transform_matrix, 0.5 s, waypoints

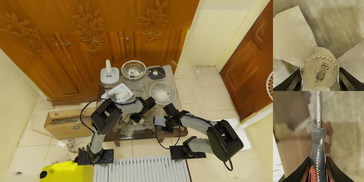R 158 -146 21, 7 34 -94, 98 -19 1, 22. L 244 30 33, 20 18 -96, 84 -54 7, 51. Camera -165 45 957, 56 -3 -83, -5 -100 0
right matrix: 0.177 0.981 0.074 0.158 0.920 -0.192 0.341 -0.146 0.349 0.008 -0.937 0.021; gripper: 0.022
left matrix: 0.505 0.840 0.196 0.244 0.824 -0.538 0.181 0.030 0.257 0.070 -0.964 0.033; gripper: 0.051

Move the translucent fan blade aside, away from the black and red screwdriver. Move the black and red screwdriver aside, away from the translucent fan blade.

right matrix: 0.184 0.980 0.070 0.157 0.923 -0.197 0.332 -0.147 0.339 0.003 -0.941 0.045; gripper: 0.000
left matrix: 0.506 0.840 0.195 0.244 0.823 -0.538 0.181 0.030 0.257 0.069 -0.964 0.058; gripper: 0.009
